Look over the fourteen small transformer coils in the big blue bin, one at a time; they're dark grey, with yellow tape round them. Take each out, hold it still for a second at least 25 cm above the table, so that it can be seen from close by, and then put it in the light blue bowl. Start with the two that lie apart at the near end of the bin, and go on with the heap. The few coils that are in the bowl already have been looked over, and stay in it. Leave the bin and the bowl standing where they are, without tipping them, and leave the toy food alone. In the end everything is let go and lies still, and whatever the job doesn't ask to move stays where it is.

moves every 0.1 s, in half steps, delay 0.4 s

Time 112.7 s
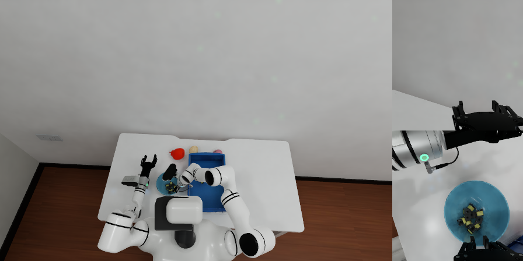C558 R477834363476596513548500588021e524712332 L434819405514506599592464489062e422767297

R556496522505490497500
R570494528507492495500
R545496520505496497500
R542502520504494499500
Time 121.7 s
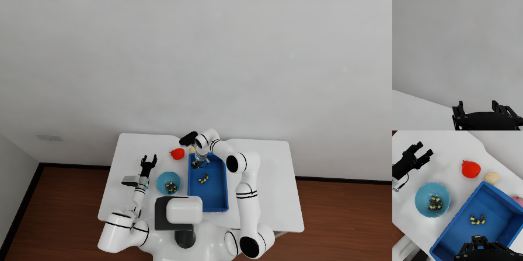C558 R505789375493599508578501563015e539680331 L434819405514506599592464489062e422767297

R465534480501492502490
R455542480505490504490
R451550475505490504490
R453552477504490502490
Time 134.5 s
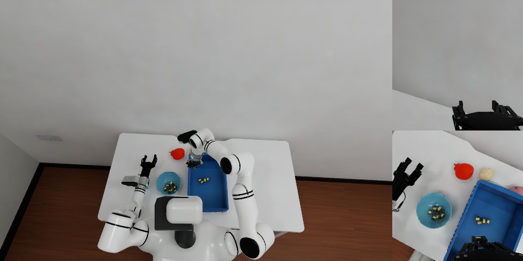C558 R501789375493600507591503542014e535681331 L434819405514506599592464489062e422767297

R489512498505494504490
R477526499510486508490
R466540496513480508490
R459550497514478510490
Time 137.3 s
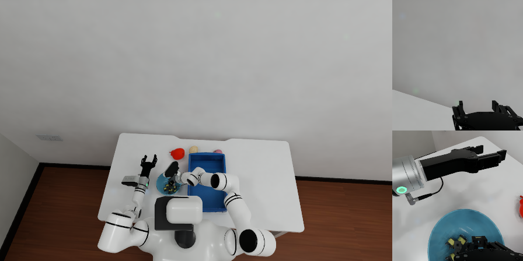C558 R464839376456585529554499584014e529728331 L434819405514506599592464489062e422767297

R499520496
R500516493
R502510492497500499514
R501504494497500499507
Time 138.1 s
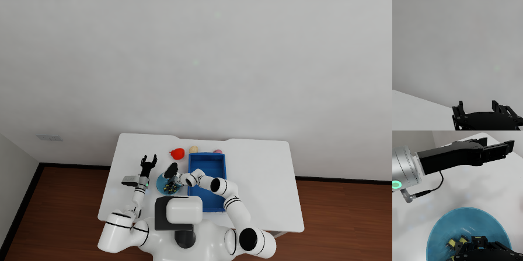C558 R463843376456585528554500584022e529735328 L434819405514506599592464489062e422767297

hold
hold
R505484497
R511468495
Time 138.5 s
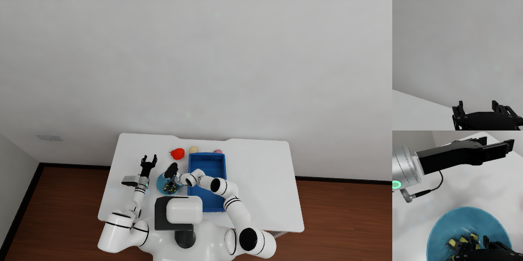C558 R463844376456586528554500584021e529734328 L434819405514506599592464489062e422767297

R527444504
R541432506
R554438509502506496505
R562450509499516496505
R557458505497518495500
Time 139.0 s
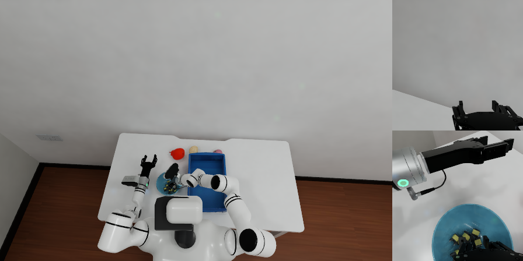C558 R465841373456586526555502584021e530728331 L434819405514506599592464489062e422767297

R559470505497518495500
R566482508495520493500
R567488505494520495500
R566496508495520496500
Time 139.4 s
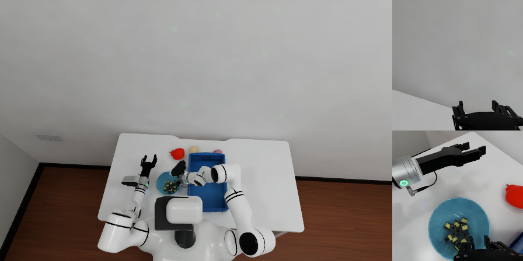C558 R477831372461588528561502579025e529711334 L434819405514506599592464489062e422767297

R571506508494520495500
R569510506494520495500
R563520508494522495500
R554526509494522495500
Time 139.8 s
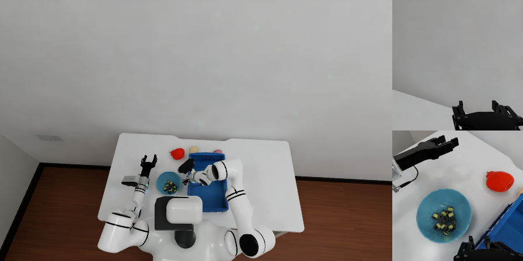C558 R490829372468590529571502570025e529703334 L434819405514506599592464489062e422767297

R545524506494518495500
R526514502495510496500
R517516503495510496500
R513520505495514496500
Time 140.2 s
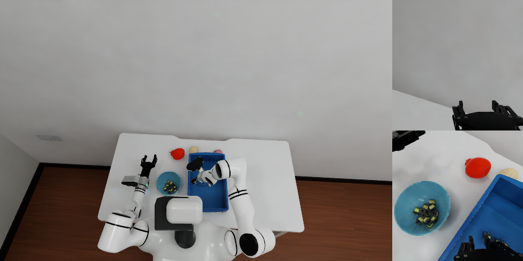C558 R503832374476593529581502559025e532703335 L434819405514506599592464489062e422767297

R514522503495514496500
R513518501495512496500
R508512502498508497500
R504510502498508497500
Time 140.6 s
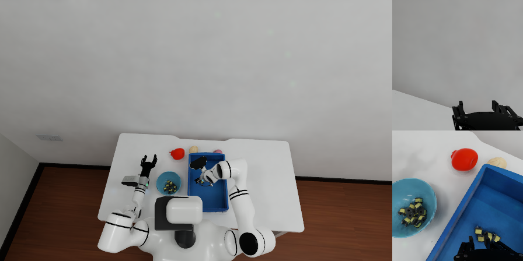C558 R509836375483595527587502549025e533707336 L434819405514506599592464489062e422767297

R501512502496508498500
R501512504496508498500
R504516502496510498500
R500512500499508498500
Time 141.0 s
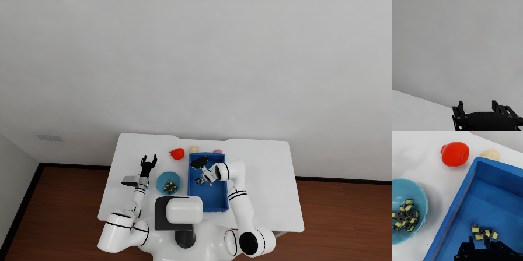C558 R511839375486596526590501544025e532709335 L434819405514506599592464489062e422767297

R502506499
hold
R498498504
R498498504
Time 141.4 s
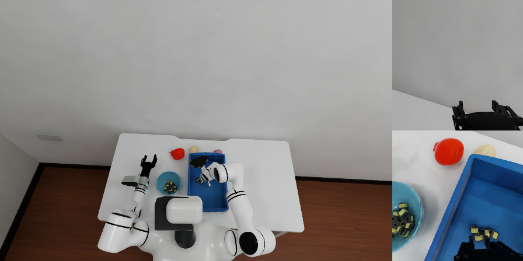C558 R511841376489596524593501538025e531712335 L434819405514506599592464489062e422767297

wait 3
R497500509
R494500519499500498500
R492502520498500497500
R492502517
R493524512
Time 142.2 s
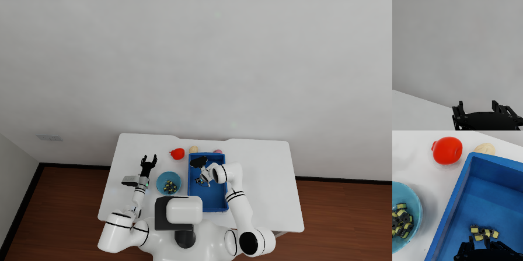C558 R511842376490596525593500537025e530713335 L434819405514506599592464489062e422767297

R497540507
R499544498
R499534498
R499528498
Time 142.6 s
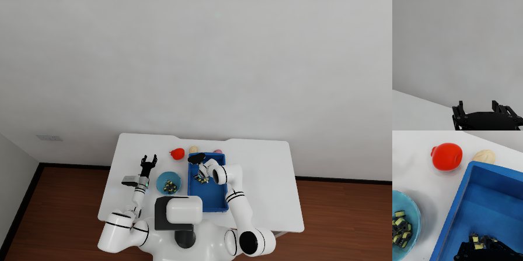C558 R509842381491596525593499537025e531717334 L434819405514506599592464489062e422767297

R499524498
R498522497
R499520498
R503514491
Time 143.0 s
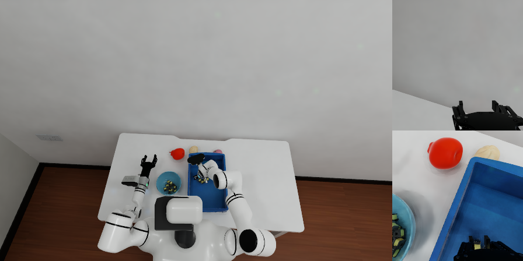C558 R509848383491597525593499537025e532726332 L434819405514506599592464489062e422767297

R506510484
R508506487
R504500499502500499474
R504498502502500499474
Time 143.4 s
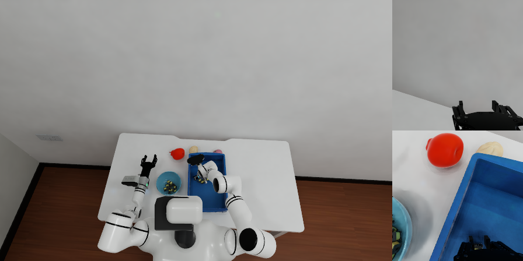C558 R509852383491597524593499537025e532732330 L434819405514506599592464489062e422767297

R499498503502500499486
R501500502500500500486
R501500502500498500486
hold
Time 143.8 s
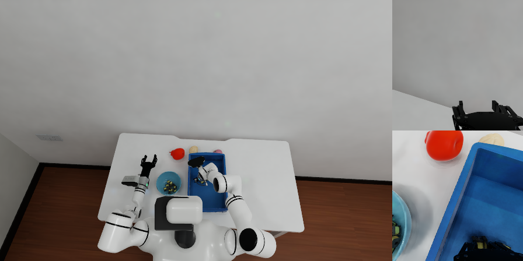C558 R509853381492597524593499537015e532731331 L434819405514506599592464489062e422767297

hold
hold
hold
hold
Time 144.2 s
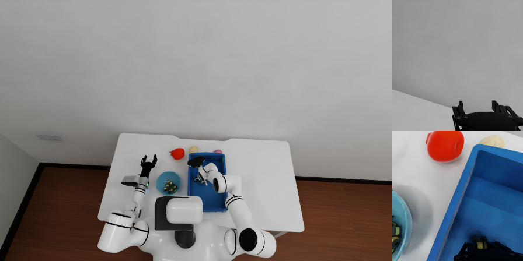C558 R509853381492597524593499537015e532730331 L434819405514506599592464489062e422767297

R499488498
R501474497
R498450501
R499434503
R494412502497498499490
R493396500494498499490
R488386503494498499490
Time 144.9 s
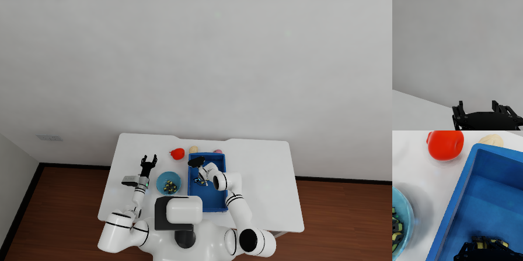C558 R510850379492597523593499537015e532725332 L434819405514506599592464489062e422767297

R487388499494498499490
R483388500496498501490
R483390500494498499490
R478390500494498499490
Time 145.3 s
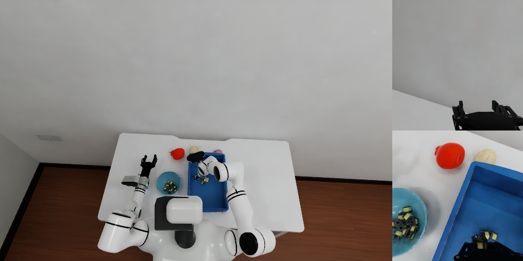C558 R509833377492598519592500538015e531708335 L434819405514506599592464489062e422767297

R477392499494498499490
R477406499496498501490
R478422500496498501490
R483440500494500499490
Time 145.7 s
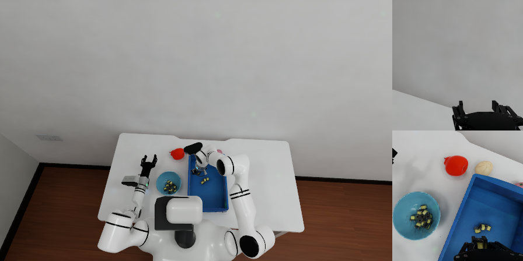C558 R506811376493599514592501540015e533691333 L434819405514506599592464489062e422767297

R486450500494500499490
R492474498
R493492500
R496498498
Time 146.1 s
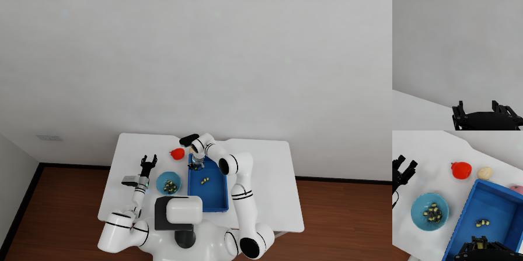C558 R502794375493599509591502541015e533682330 L434819405514506599592464489062e422767297

R496500498
hold
hold
hold
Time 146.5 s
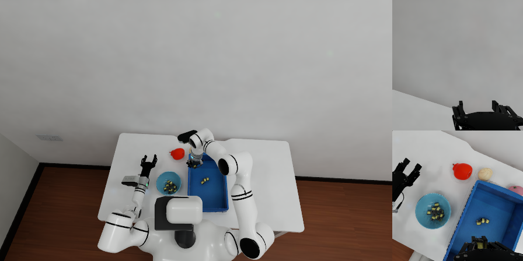C558 R501789375494600507591503541015e533681330 L434819405514506599592464489062e422767297

hold
hold
hold
hold
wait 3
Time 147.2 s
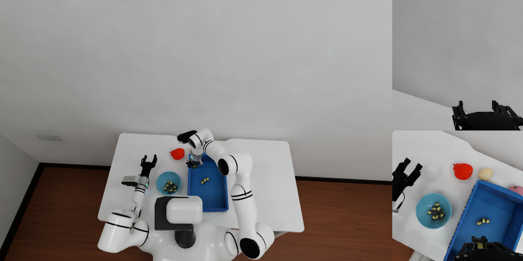C558 R501789375494600507591503541015e532681330 L434819405514506599592464489062e422767297

hold
hold
hold
hold
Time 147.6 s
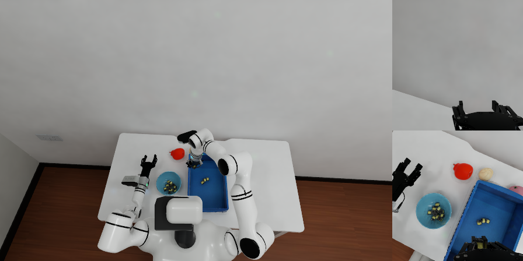C558 R500789375494600507591503541015e532681330 L434819405514506599592464489062e422767297

R488510496502492503490
R476522490505482504490
R464534483508480504490
R455544480508478504490
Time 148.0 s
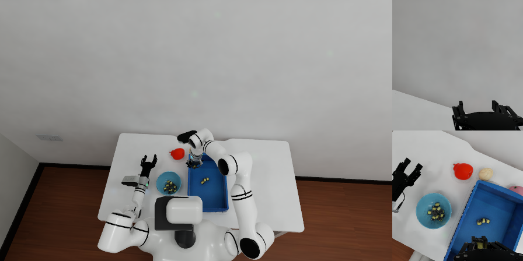C558 R500789375494600507591503541015e532681330 L434819405514506599592464489062e422767297

R470532484504486502490
R471532486504488502490
R461542485507484503490
R457548476505484504490
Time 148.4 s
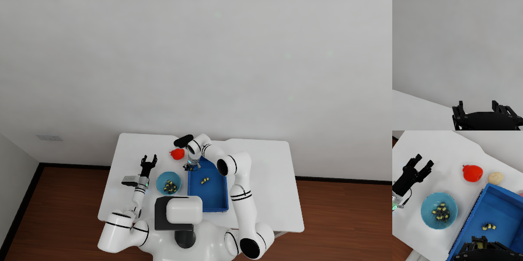C558 R494794373489599511586504551015e531681330 L434819405514506599592464489062e422767297

R457550479505484504490
R456552482505484504490
R459552479504484502490
R462554480504484502490
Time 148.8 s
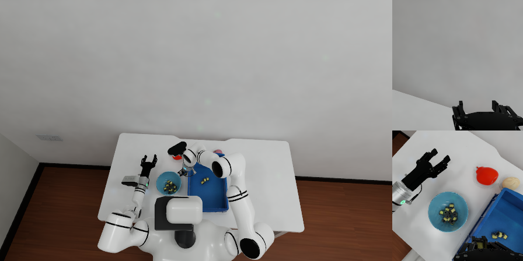C558 R487802369486598513580504560015e527685330 L434819405514506599592464489062e422767297

R459558482507482503490
R463556482505484504490
R467560484504484502490
R467562486506484501490
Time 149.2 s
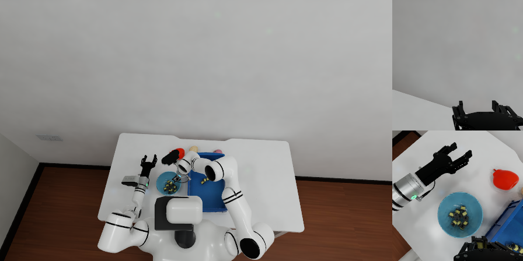C558 R477812366481597515573503568015e521692329 L434819405514506599592464489062e422767297

R468562485505486504490
R477558487505484504490
R486550493504484502490
R488540493504488502490
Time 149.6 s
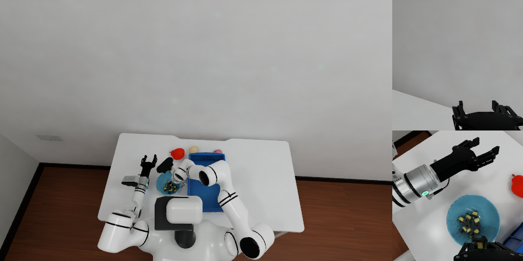C558 R469823363477596517564502577015e517702328 L434819405514506599592464489062e422767297

R494522495
R496520498
R496520505
R499524498
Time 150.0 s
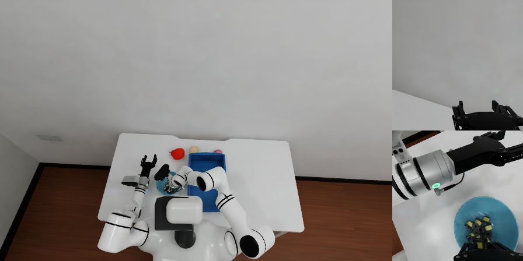C558 R464833361472594518555500583015e515713327 L434819405514506599592464489062e422767297

R499520496
R501512497
R502512499
R500514500
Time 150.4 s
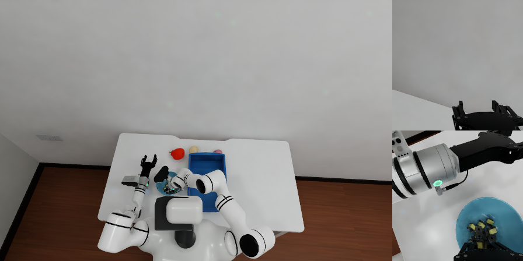C558 R462837361472594518554500584015e515718326 L434819405514506599592464489062e422767297

R501516497
R502514499
R502508499499498498514
R502502499499500498509
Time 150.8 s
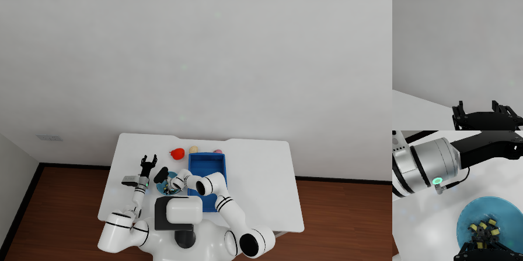C558 R461840361472594518554500584015e515721325 L434819405514506599592464489062e422767297

R503502501500500500506
hold
R504500502
R502500503
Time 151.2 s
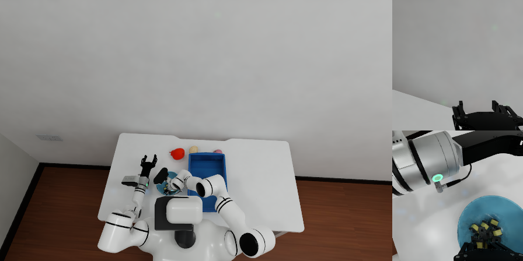C558 R461842361472594518554500584020e515724325 L434819405514506599592464489062e422767297

R502498503
hold
hold
hold
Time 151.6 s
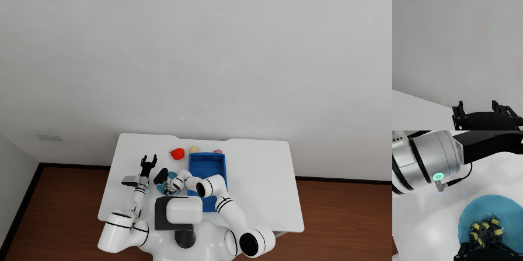C558 R461842361472594517554500584024e515724325 L434819405514506599592464489062e422767297

R506482501
R512466499
R531450510
R549444515
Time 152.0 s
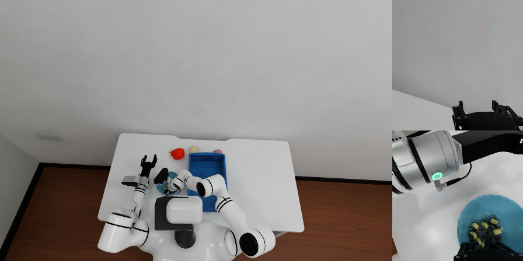C558 R462842361472594518554500584024e515723325 L434819405514506599592464489062e422767297

R562454520502496496500
R566466523503490493500
R567476520503488493500
R568484519503488493500
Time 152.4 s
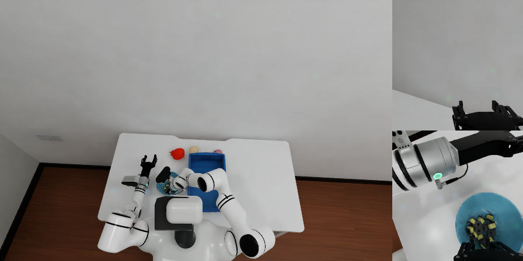C558 R466835360472594517553501585024e517714328 L434819405514506599592464489062e422767297

R570490520503488493500
R571494522502488492500
R571500519500490493500
R570502518501490494500
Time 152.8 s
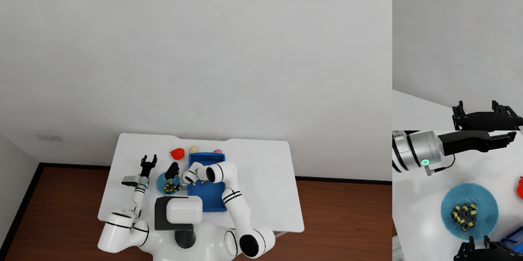C558 R481829364475595517545496589024e526705333 L434819405514506599592464489062e422767297

R572504516500488493500
R570508518502488492500
R571514522503490493500
R570516520502490492500
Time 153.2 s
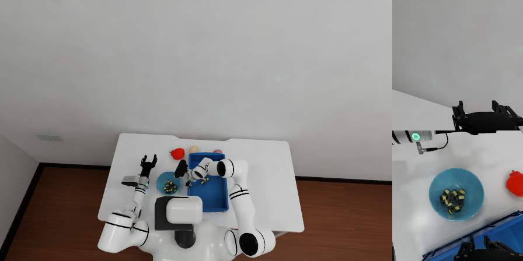C558 R496828369479596516535492593024e536704336 L434819405514506599592464489062e422767297

R567518520500490493500
R557520517500488493500
R550520512500490493500
R525512505501494497500
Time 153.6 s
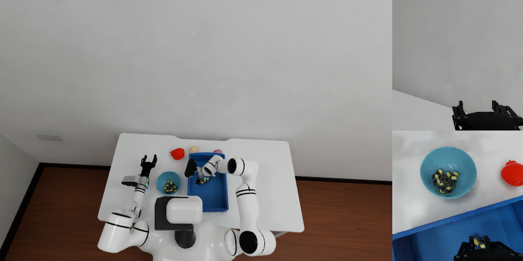C558 R508830373483597516526489596024e545705338 L434819405514506599592464489062e422767297

R518514505501494497500
R519516506501490494500
R518518502501492494500
R512516499499492496500
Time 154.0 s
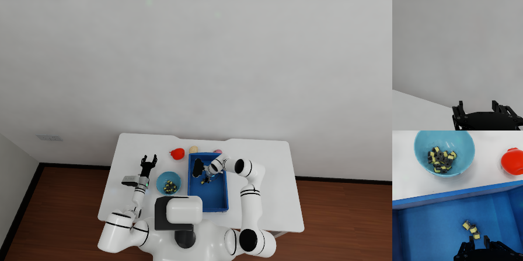C558 R519834376486598516517487598024e552710338 L434819405514506599592464489062e422767297

R509510499
R503510498499496498500
R501514497501494497500
R501516497501494497500
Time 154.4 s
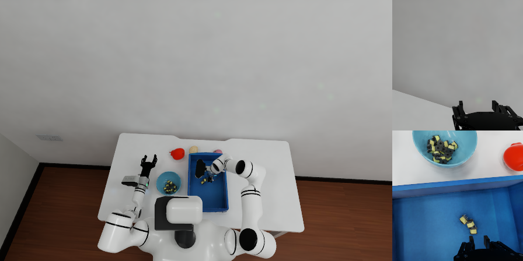C558 R523836378489598516510485598024e553713338 L434819405514506599592464489062e422767297

R502518496499492496500
R503514498501494497500
R498508494
R498504497
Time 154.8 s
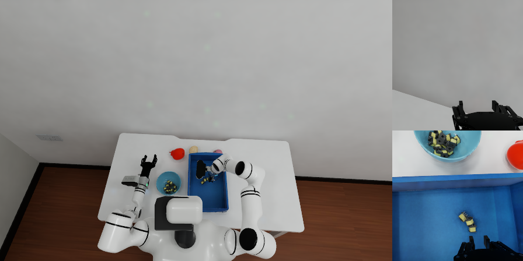C558 R524838379490598517506484598024e553715337 L434819405514506599592464489062e422767297

R498502497
R497502495
R498502494
R497502495
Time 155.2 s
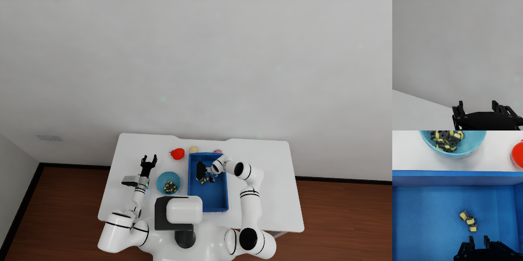C558 R525840379491598517503483599024e552717337 L434819405514506599592464489062e422767297

hold
hold
hold
hold
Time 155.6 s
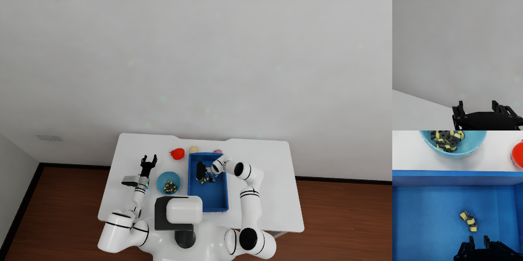C558 R524840379491598517503483599024e552717337 L434819405514506599592464489062e422767297

R501516502499506498500
R502532503498512497500
R500540500498508497500
R499538498
R496532498
R498520497
R498516497
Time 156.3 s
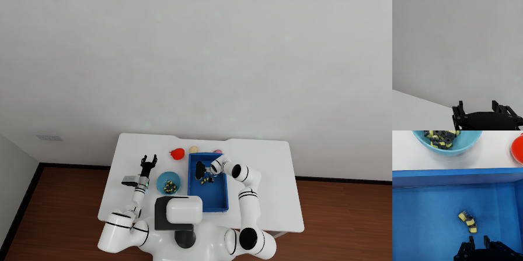C558 R525844380493598517507483598024e550721336 L434819405514506599592464489062e422767297

R498516501
R497518499
R499518498
R499512498
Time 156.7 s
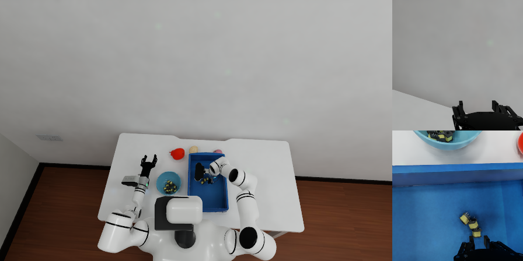C558 R524849380494598517507484598024e548728334 L434819405514506599592464489062e422767297

R495508496
R490508500
R492506498498500501476
R495504496498500501476
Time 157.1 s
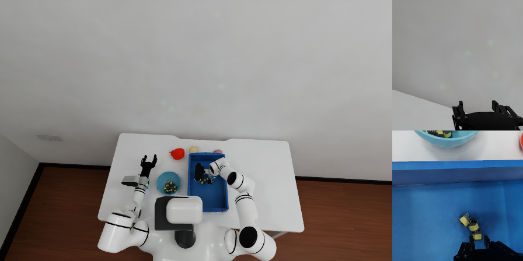C558 R524852381494598517507484598024e547732333 L434819405514506599592464489062e422767297

R501502497500500500486
R502502499500500500486
R502500499500500500486
hold
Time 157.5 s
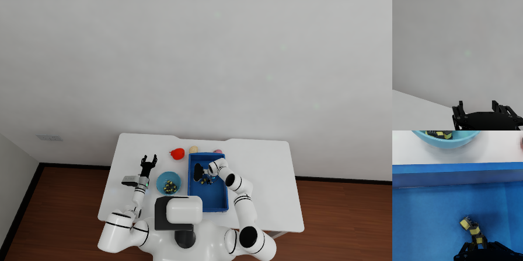C558 R523853381494598516507484598014e545734332 L434819405514506599592464489062e422767297

R501488497
R501474497
R499446503500504500490
R500426507501508502490
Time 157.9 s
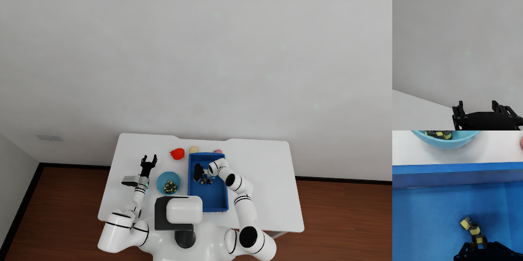C558 R523853381493598516508484598014e545734332 L434819405514506599592464489062e422767297

R491404504501518502490
R484390499499530503490
R472382498498532504490
R468382495498534504490
